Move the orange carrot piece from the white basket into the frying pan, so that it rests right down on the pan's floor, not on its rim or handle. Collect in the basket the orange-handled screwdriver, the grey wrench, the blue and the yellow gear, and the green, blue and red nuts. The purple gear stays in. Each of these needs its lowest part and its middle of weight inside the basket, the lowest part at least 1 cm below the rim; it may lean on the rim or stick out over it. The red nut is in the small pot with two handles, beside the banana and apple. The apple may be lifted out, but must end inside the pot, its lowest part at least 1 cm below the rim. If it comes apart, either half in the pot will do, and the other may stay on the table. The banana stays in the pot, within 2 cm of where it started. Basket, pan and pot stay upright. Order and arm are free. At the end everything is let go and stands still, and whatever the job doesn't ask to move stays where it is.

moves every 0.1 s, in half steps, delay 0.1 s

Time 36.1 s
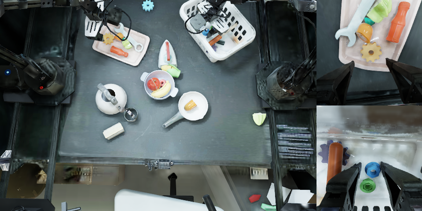C577 R554714380485598490441499581035 L445708376517598502487504401063

L496532484491498505500
L493550481489494506500
L493564477489494506500
L495568476491496505500
L497562478491498505500
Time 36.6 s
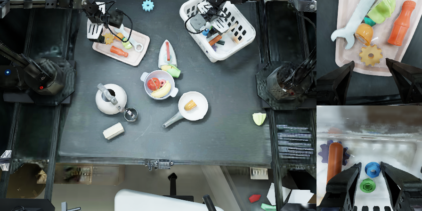C577 R554714380485598490441499581035 L445714375517598501489502401063

L497556478493500505500
L495540478493500505500
L493528479493500505500
L491524479493502505500
L491524479493502505500
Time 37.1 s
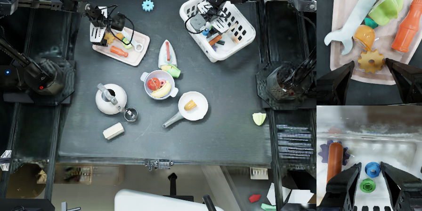C577 R554714380485598490441499581035 L446719375517598501491502400063

L491524479493502505500
L491524479493500505500
L491524479493500507500
L491522479493502507500
R499478506 L491524479493502505475
R495454511503502504500 L491524479493502505475
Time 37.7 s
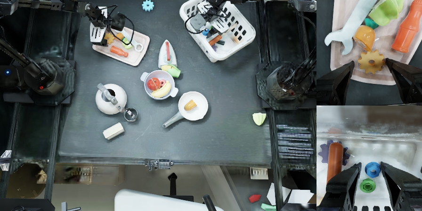C577 R554714380485598489441500581035 L446719375518598501491502400058

R492422503505502505500 L489502491495500505485
R491402493507500505500 L490480501498500502487
R494390456504500503500 L486462502498500502487
R496386422502498502500 L484450502498498500487
R496394396 L510432503
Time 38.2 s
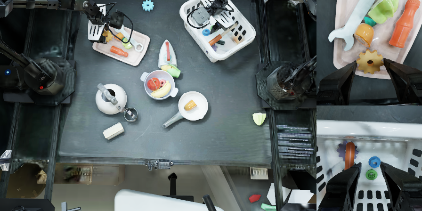C577 R554699375484598490442499582035 L445714375517598501490503401053

R499410387 L541414503498500500490
R498424377 L585410505501490496490
R497434373 L618412505505480491490
R494448362 L642422507508470483490
R492462352 L654432506509464477490
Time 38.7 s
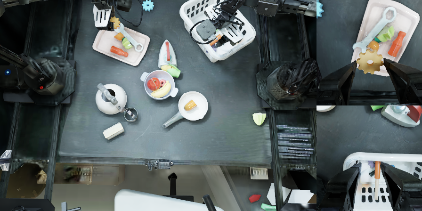C577 R553681348484598490442499582035 L460693379523597507502507400052

R491484354 L662446507510460470490
R490502360 L668454506512458466490
R487526389500498500500 L672468505509460464490
R486546413 L676478503509464464490
R489552449 L676496501506470469490
